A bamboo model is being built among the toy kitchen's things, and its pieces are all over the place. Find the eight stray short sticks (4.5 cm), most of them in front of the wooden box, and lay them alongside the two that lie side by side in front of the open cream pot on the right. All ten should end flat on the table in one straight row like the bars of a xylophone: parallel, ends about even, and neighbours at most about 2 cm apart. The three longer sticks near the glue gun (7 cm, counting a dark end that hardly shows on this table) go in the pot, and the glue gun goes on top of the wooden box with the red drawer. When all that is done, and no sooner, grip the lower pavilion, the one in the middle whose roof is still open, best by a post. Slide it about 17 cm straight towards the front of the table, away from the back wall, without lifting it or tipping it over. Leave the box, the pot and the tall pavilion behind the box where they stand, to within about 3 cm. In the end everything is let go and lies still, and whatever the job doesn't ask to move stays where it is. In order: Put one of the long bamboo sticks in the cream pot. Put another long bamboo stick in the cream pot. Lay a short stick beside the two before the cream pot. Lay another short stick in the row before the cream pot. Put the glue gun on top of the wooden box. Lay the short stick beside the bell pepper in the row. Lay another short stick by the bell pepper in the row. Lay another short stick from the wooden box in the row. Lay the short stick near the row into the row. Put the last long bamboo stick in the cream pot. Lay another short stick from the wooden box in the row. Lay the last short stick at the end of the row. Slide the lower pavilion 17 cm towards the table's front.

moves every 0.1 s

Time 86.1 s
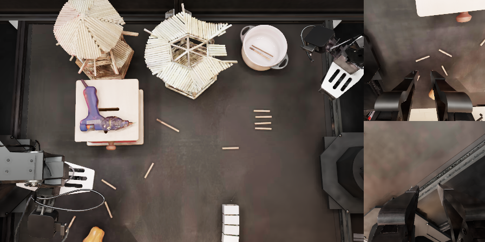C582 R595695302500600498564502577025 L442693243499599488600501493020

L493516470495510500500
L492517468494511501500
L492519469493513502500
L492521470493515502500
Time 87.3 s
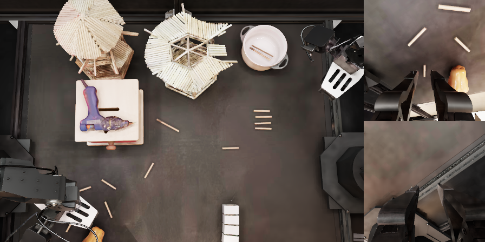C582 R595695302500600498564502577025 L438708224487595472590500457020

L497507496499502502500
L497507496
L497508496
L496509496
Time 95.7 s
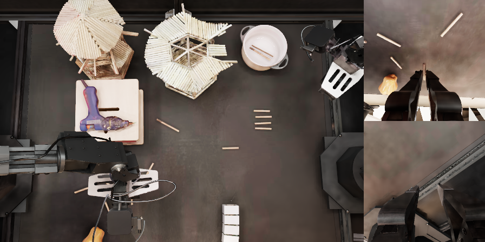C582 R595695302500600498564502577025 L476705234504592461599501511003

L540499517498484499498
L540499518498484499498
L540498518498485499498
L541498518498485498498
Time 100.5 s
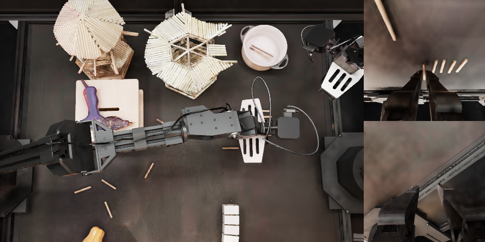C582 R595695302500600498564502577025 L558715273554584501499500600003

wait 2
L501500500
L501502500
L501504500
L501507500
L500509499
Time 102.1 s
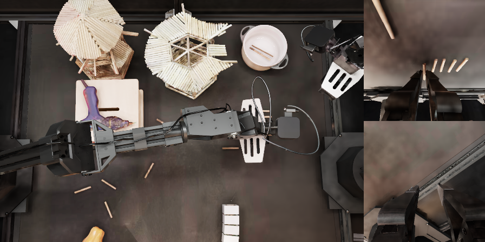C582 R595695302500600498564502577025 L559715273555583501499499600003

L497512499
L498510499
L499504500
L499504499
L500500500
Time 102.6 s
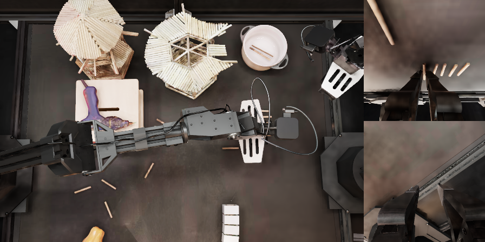C582 R595695302500600498564502577025 L559717273555584501499500600003

hold
L501498501
hold
hold
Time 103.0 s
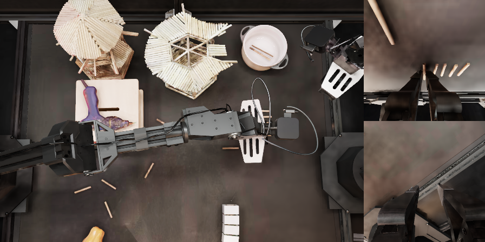C582 R595695302500600498564502577025 L559717273554584501499500600003

hold
hold
L500499501500500499514
L500499501500500499507
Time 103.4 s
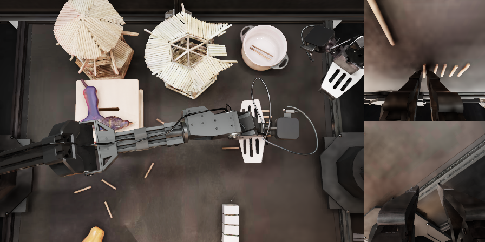C582 R595695302500600498564502577025 L559717273554584501499500600009

L500498501
L501495500
L500496500
L501495500
L500496501
L500486500
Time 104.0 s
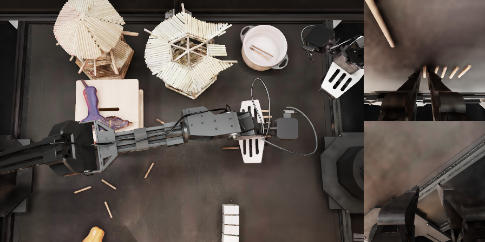C582 R595695302500600498564502577025 L559718273554584501499500600009

L500478500
L491467496
L482459491501501498500
L473464486501502497523
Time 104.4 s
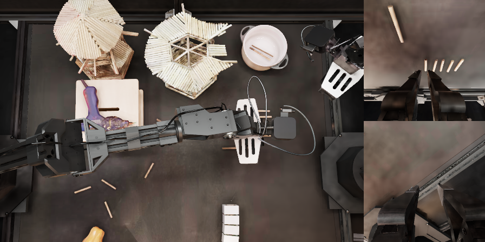C582 R595695302500600498564502577025 L553710272553585500499500600014

L467479482501504498523
L465489478500505499514
L477493485500504500500
L476493486500504500500
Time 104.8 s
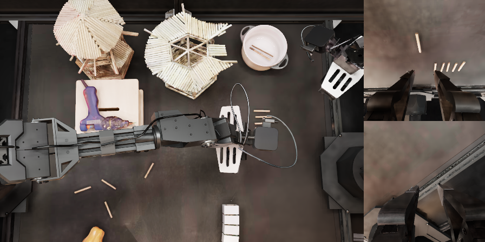C582 R595695302500600498564502577025 L543707266553585498505500600032

L470496484500506500500
L465494481500507500500
L477495486500505500500
L476497485500505501500
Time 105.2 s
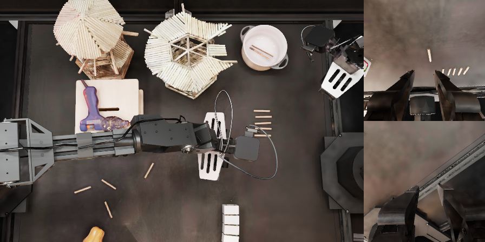C582 R595695302500600498564502577025 L533706261552586494512499599032

L470499484500508501500
L464498480500510501500
L476498485499506501500
L475499485499507502500
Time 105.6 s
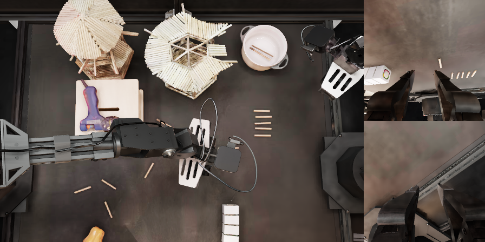C582 R595695302500600498564502577025 L522705256549586490522499598032

L470501484500510502500
L463502481501512503500
L475501485500508502500
L474502485500508502500
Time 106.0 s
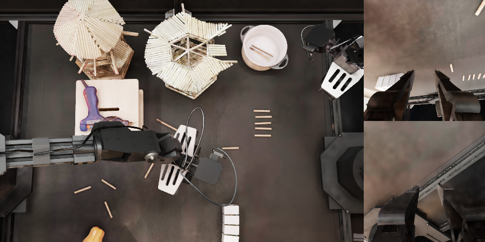C582 R595695302500600498564502577025 L512705252546587485534498594032

L468504483500510503500
L462504480500512504500
L474505485500508503500
L473505485500509503500
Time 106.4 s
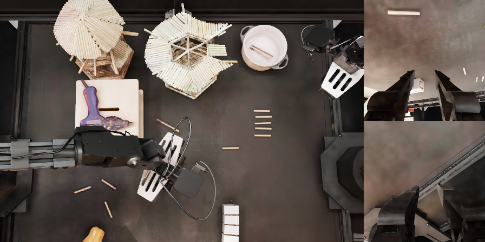C582 R595695302500600498564502577025 L502704247542588480545498589032

L467506483500511504500
L461506481501513504500
L473506485500508503500
L472507485500508503500
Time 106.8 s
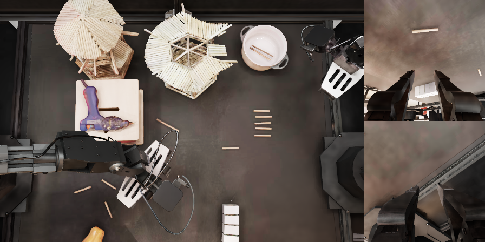C582 R595695302500600498564502577025 L492704242538590477557498582032

L467508484501510504500
L460508481501513505500
L472508485500509504500
L471509486501510504500
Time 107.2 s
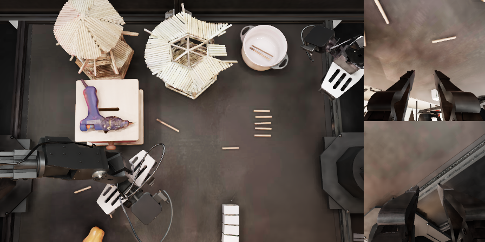C582 R595695302500600498564502577025 L482705237533591474567497574032

L466510484501512505500
L466510484502512505500
L466511484502514505500
L465513484503516505500
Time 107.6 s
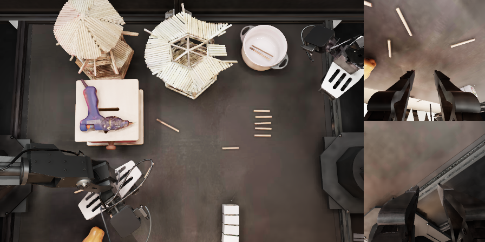C582 R595695302500600498564502577025 L471706232527592472578497563032

L468513486502516505500
L471513487502515505500
L475513490502512505500
L478513491502510505500
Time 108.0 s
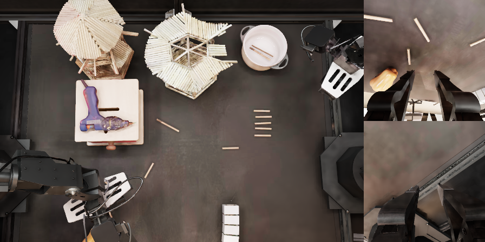C582 R595695302500600498564502577025 L463707228520593470588496548032

L484512494501506505500
L486511495501504504500
L487511495501503504500
L487512495501503504500
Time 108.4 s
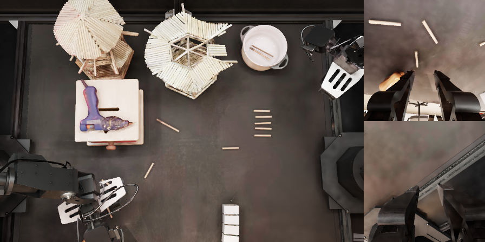C582 R595695302500600498564502577025 L460708227518594471590497543032

L490511496500502503500
L491512497500501503500
L491514497500501504500
L491515497500501504500
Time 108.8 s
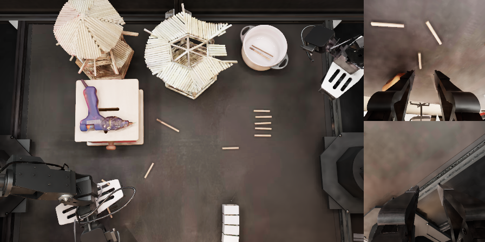C582 R595695302500600498564502577025 L459710226518594471591496542032

L491515497500500504500
L492514498500500504500
L492512498500500505500
L492512498499500505500
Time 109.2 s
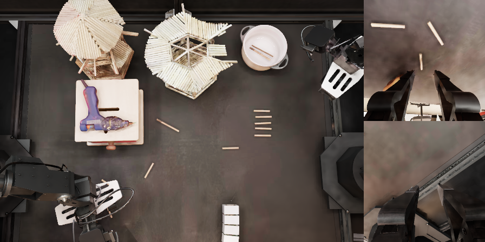C582 R595695302500600498564502577025 L458710225518594471591495541032

L493511498499500505500
L493511499500500505500
L493511499500500505500
L495508500500500504500
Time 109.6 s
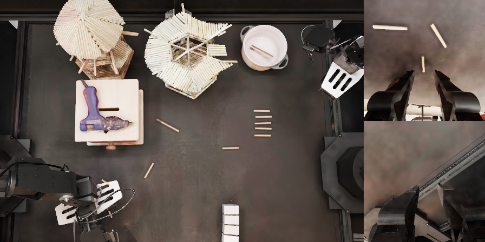C582 R595695302500600498564502577025 L457712225516594471591498541032

L497505499
L498503500
hold
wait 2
L501502499
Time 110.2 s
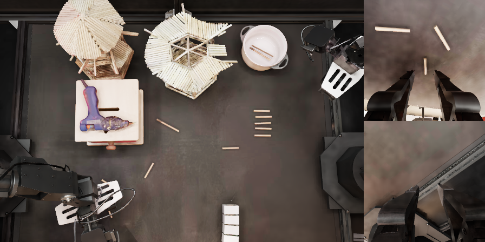C582 R595695302500600498564502577025 L457713225514595470591499541032

L501505498
L501507498
L501508497
L501508497
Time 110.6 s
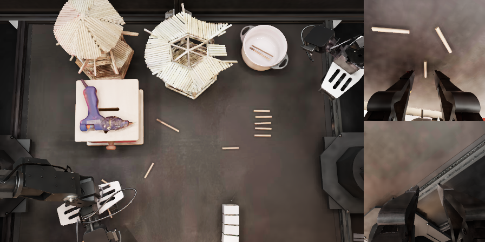C582 R595695302500600498564502577025 L457716225514595470591500542032

L501508497
L500506498
L500505499
L500505499
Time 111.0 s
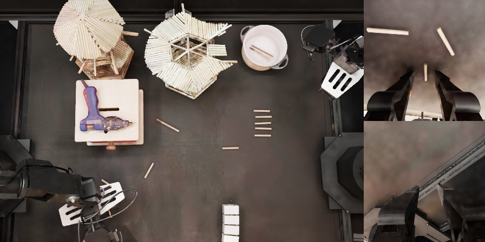C582 R595695302500600498564502577025 L457718224514594470591500542032

L500505500
L500500500500500500500
L500500500
L499500500
L499499501
L499498501
L500497501
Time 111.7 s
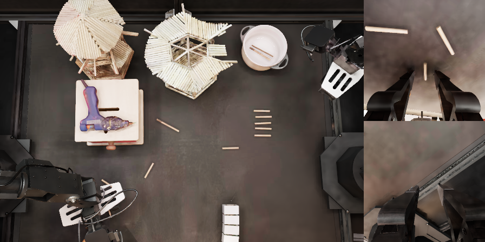C582 R595695302500600498564502577025 L457718224514594470591500542032

L500497501
L501498500
L502498500
L502498500500500499469
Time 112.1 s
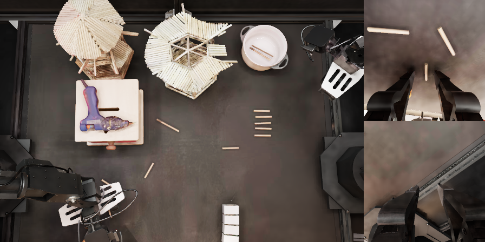C582 R595695302500600498564502577025 L457718224514594470591500542026

L502498501500500499469
L502498501500500499482
L502498500
hold
